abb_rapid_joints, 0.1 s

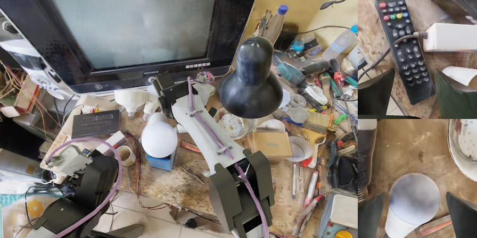R joints 37 141 125 -66 34 62, 433 16 32, 42 -37 -83, -48 -86 14, 87. L joints -11 50 17 -22 -40 -58, 215 272 38, 56 54 -63, 79 -57 21, 57. Camera 145 10 628, 44 9 -89, 20 -98 0
T_ROB_R: MoveAbsJ [37.3,141.5,125.3,-66.2,33.8,61.7], vmax, fine, tool0;
T_ROB_R: g_MoveTo 87.0;
T_ROB_L: MoveAbsJ [-11.4,50.0,17.3,-22.5,-39.6,-58.5], vmax, fine, tool0;
T_ROB_L: g_MoveTo 57.4;

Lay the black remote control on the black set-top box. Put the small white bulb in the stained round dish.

T_ROB_R: MoveAbsJ [37.4,141.0,125.1,-66.0,33.7,61.5], vmax, fine, tool0;
T_ROB_L: g_MoveTo 57.7;
